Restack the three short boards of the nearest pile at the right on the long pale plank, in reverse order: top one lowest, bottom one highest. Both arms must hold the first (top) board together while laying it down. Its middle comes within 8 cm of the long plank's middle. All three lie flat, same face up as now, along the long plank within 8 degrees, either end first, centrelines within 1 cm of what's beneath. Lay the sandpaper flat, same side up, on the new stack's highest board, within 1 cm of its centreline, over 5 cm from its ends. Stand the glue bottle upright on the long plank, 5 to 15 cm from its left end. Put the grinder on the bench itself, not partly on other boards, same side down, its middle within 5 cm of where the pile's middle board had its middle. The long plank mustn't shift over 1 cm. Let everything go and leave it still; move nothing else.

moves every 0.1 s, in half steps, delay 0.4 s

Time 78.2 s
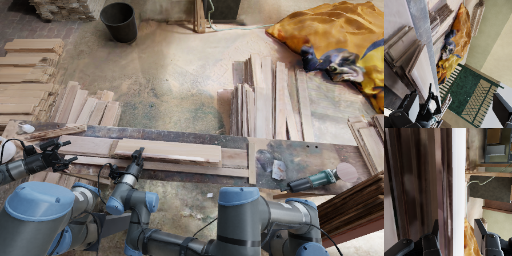C567 R433735315511550586502413550042 L369702308577537552503416555087

R498496474
R496494474
R500482476
R502466474
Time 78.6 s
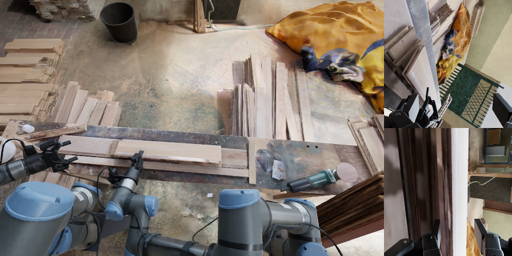C567 R433735310511550586502413550042 L369702308577537552503416555087

R517430481500502502540
R527402486500502502540
R550386497500500502540
R562388502500500500530
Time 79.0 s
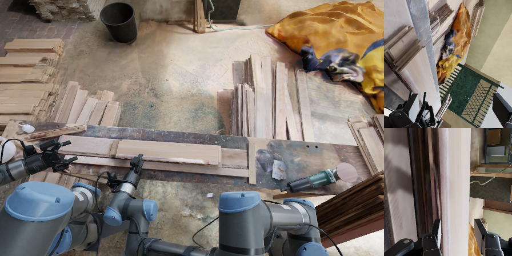C567 R433733306511550586502413550042 L369702308577537552503416555087

R546430503500500500517
R520468503500500500505
hold
hold
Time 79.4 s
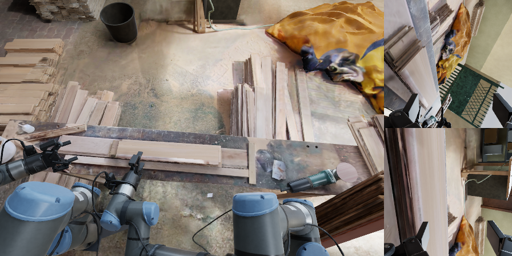C567 R439717304511550586503413550076 L369702308577537552503416555087

hold
hold
R509498509498504502500
R532498532496510506500
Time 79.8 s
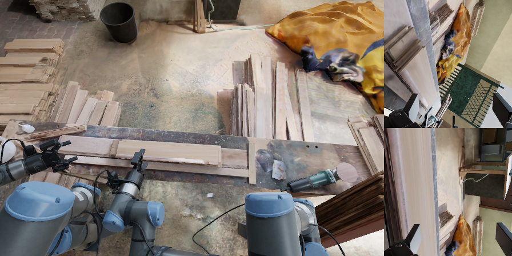C567 R443711304511550586502413550087 L369702308577537552503416555087

R569498566493518509500
R611498597489528513500
R650500618487538517500
R689500632485548521500
R726502637484556525500
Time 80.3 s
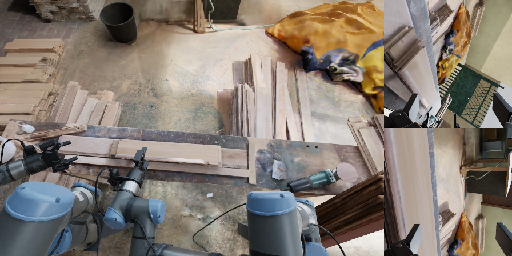C567 R446711307513551585506414551087 L369702308577537552503416555087

R760502633482564529500
R788504615484570533500
R691502565489546521500
R702506549492548523500
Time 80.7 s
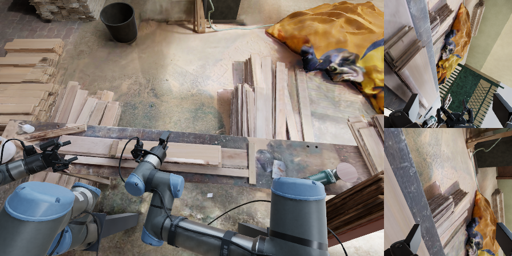C567 R475711329527560575528420553087 L369702308577537552503416555087

R737508534490560527500
R712506530494554524500
R709506504494554524500
R737510482494564528500
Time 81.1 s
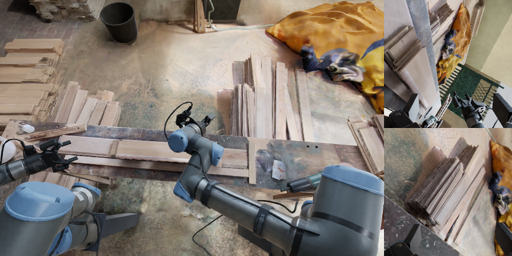C567 R518711347540572557559432544087 L369702308577537552503416555087

R711508482494556526500
R696508461498558526500
R712512436498566530500
R778516395499592538500
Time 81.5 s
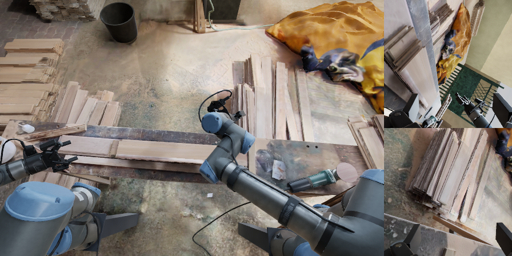C567 R558713351545581538580445522087 L369702308577537552503416555087

R742518373501588538500
R711518357502586536500
R678518352504584534500
R646518352506580532500
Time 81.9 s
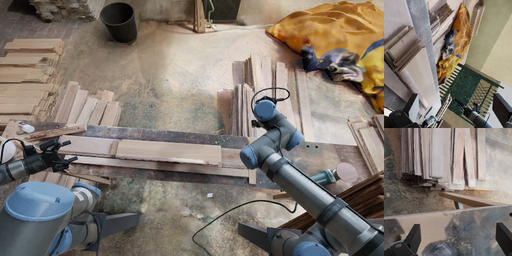C567 R606715339538591514591465479087 L369702308577537552503416555087

R617518358506574530500
R591516368506566526500
R568514381505558522500
R549512398505550518500
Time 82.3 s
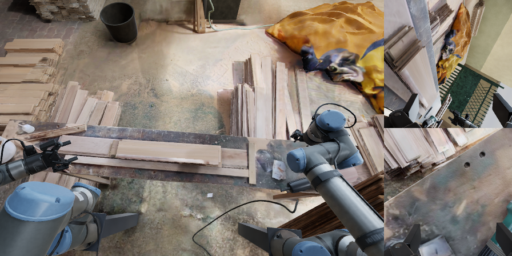C567 R638718316523597501576482437087 L369702308577537552503416555087

R533510420505540516500
R522508442505530512500
R512504465503518508500
R505502484502508504500
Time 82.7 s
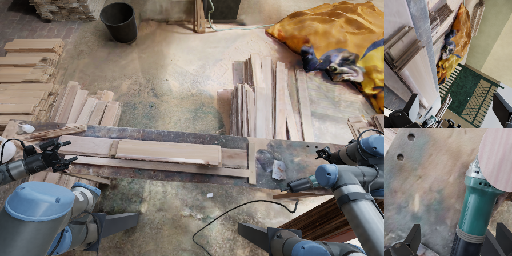C567 R654721292507600498546495411087 L369702308577537552503416555087

R500500496
hold
hold
hold
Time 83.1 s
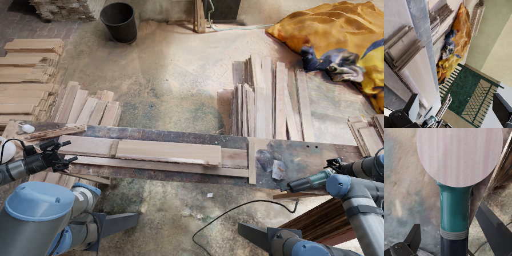C567 R658722282500600500530500405087 L369702308577537552503416555087

R500512500
R500522500
R500530500
R500530500
R500532500
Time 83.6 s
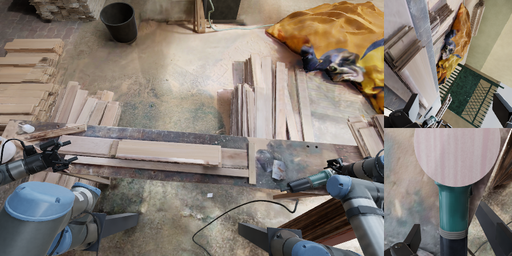C567 R658722282500600500530501405087 L369702308577537552503416555087

R500532500498502500500
R500530500
R500530500
R498532500
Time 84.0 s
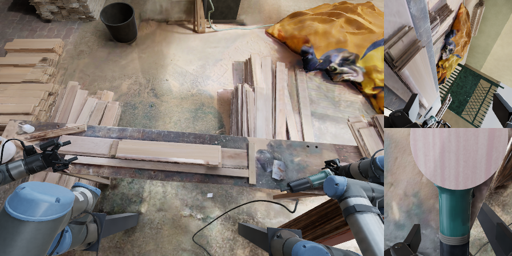C567 R658727282500600501530501405087 L369702308577537552503416555087

R498532500
R500530500
R500530500
R500530500
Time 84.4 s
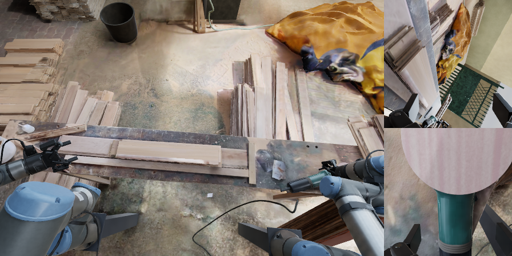C567 R658732282500600500529500404087 L369702308577537552503416555087

R500530498
R500530500
R500530498
R500530500
